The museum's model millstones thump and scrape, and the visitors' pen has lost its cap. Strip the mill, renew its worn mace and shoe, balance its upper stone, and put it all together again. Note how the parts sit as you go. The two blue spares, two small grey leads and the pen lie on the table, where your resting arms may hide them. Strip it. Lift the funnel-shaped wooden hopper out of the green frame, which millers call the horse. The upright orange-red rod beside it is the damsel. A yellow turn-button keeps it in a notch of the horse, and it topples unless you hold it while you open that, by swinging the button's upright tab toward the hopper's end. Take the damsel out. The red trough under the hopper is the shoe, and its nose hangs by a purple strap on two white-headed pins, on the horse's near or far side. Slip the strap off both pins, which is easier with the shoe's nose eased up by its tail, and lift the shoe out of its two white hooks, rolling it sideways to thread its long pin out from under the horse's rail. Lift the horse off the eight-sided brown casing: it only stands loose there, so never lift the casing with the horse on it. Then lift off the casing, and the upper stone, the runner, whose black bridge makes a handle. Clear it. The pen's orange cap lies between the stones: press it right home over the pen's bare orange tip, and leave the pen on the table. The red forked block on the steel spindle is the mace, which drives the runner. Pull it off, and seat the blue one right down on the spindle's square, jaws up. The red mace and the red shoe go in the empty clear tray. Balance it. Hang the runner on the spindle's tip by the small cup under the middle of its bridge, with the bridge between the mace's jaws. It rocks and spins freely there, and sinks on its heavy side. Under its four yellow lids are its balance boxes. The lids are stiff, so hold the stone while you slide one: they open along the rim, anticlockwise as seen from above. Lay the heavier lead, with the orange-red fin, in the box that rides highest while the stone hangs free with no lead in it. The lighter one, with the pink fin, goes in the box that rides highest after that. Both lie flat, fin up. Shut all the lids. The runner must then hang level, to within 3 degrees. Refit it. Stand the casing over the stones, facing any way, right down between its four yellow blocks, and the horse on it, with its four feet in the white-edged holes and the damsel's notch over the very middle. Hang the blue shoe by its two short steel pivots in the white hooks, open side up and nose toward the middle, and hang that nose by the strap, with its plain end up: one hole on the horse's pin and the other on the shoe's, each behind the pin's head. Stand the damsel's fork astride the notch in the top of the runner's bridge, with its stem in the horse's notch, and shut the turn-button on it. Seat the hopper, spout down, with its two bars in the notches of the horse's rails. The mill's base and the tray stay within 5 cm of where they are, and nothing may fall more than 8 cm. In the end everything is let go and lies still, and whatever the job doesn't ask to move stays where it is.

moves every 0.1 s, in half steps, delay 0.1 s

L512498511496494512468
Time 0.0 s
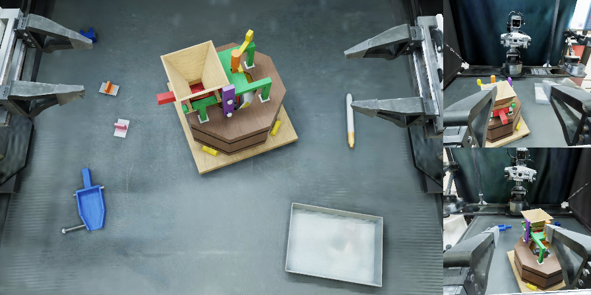C571 R539607309400497502502497600063 L463608307600494502501493400062

L524496525491490523468
L533498531488488532480
L536502536487486535500
L534506537486486536500
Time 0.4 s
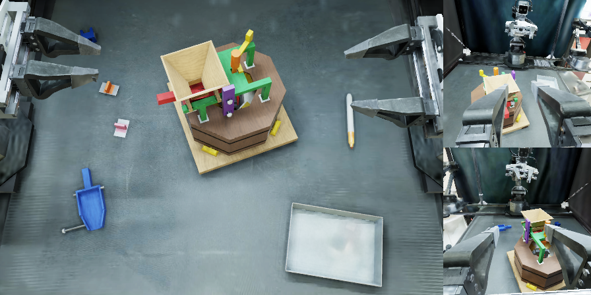C571 R539607309400497502502497600063 L466610310599509506507488401031

L535506534484488534500
L533506536483490535500
L533504536482492534500
L533504536479492533500
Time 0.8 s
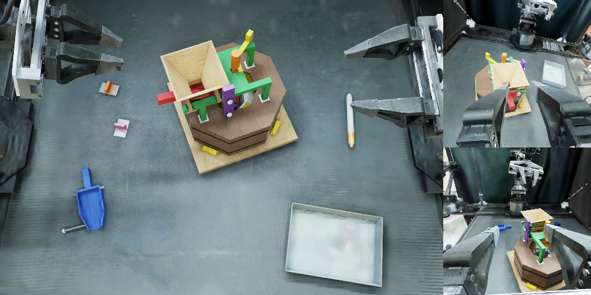C571 R539607309400497502502497600063 L471614315594533510517482403031

L532504534478494532500
L531506532477498530500
L531508532475500531500
L530506531473502528500
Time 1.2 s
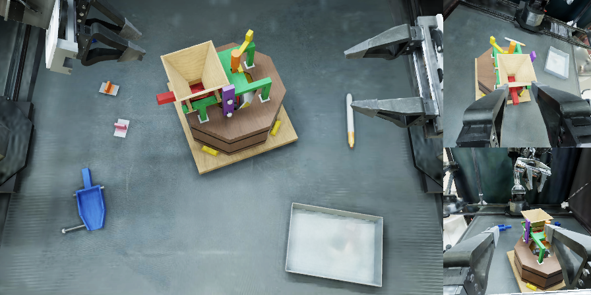C571 R539607309400497502502497600063 L476618320584554506524473407031

L530510531473502528500
L528514527472504523500
L523514523476504518500
L518508519482504512500
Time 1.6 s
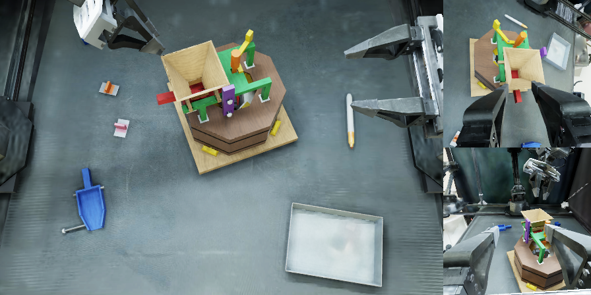C571 R539607309400497502502497600063 L480623324572569494529462412031

L514504514487504509500
L512502511489504505500
L509498511491502504500
L509496511492502503500
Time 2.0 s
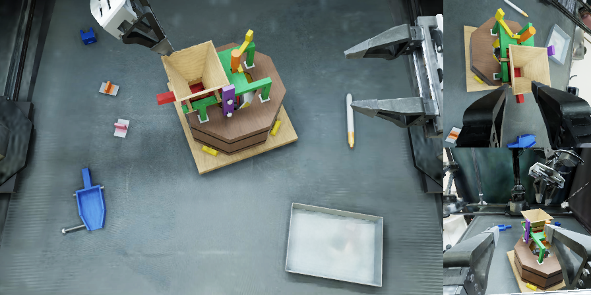C571 R539607309400497502502497600063 L482627326566574485531456415031

L508496512494502502500
L507496510494502502500
L508494512496502501500
L507488507
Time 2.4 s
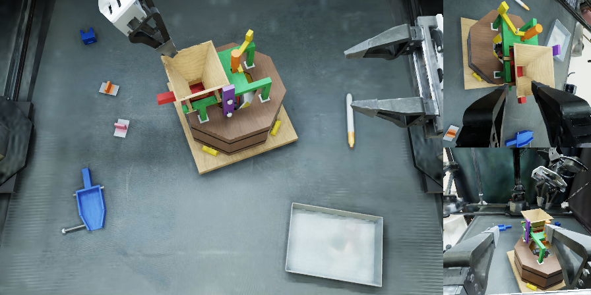C571 R539607309400497502502497600063 L482630326562576481532453418031

L504484507
L503480505
L504478507501500494500
L504480507501500494500
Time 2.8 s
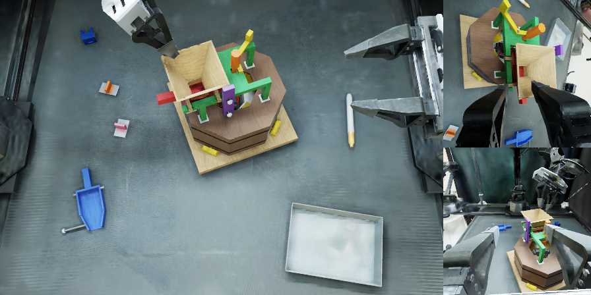C571 R539607309400497502502497600063 L482631326561577479532452418031

L504480507501500494500
L503480505503500493500
L503478505503500493500
L503478505503500493500
L502480506503500493500
L503480505503500493500
L503480505503500493500
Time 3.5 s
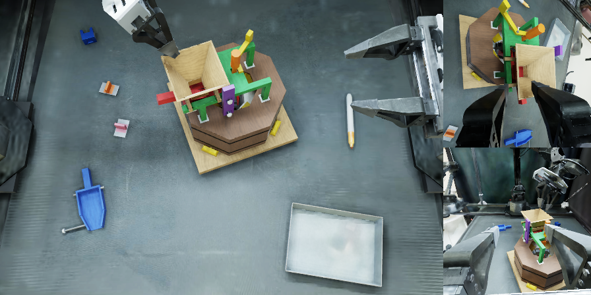C571 R539607309400497502502497600063 L483631326561576479532452418031

L502480506504500495500
L502482506
L501480504
L502480503503500493500
L503478505503500493500
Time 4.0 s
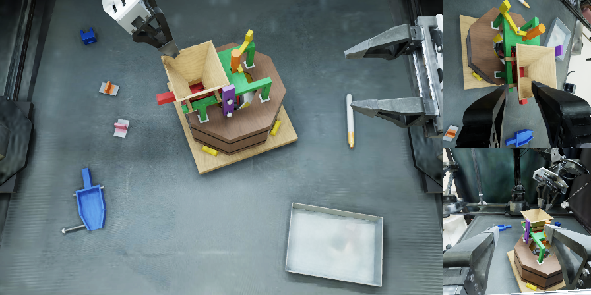C571 R539607309400497502502497600063 L483631327561577479532452418031

L503480505501500494500
L502480503
L502480503
L502480506503500493500
L502480506503500493500
L502480506
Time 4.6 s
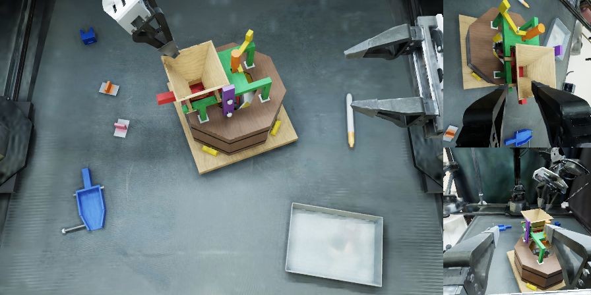C571 R539607309400497502502497600063 L483631326561576479532452418031

L503482505
L502480506504500495500
L514496503
L524512501503500493500
L529516497501500494500
L525514491
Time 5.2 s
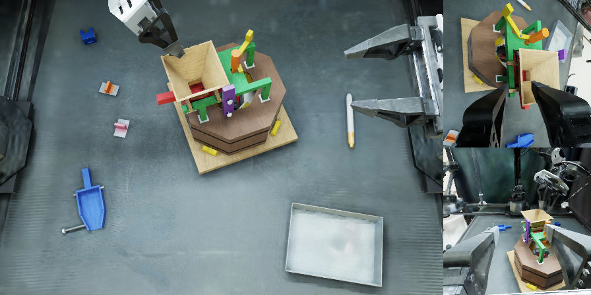C571 R539607309400497502502497600063 L485633327562576480532452418031

L521510488
L517508489
L512502492
L506494494
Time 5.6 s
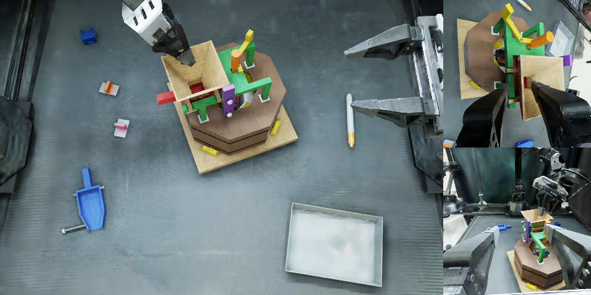C571 R539607309400497502502497600063 L489637326562576479532452418031

L502492496502502496470
L502486496502502496470
L499488496502502496484
L501488497
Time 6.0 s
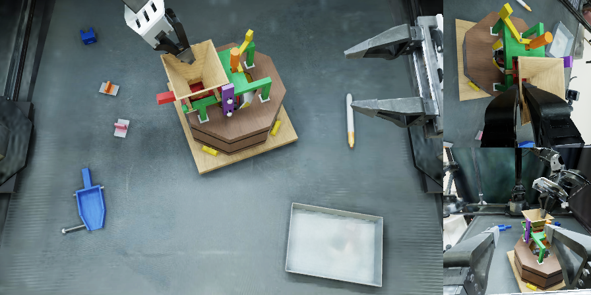C571 R539607309400497502502497600063 L489637326562576479532452419002

L499488498
L499488498
L499490498
L499488498
L500448500
L503406501503500493499
L491398526503496491499
L473414549505490489499
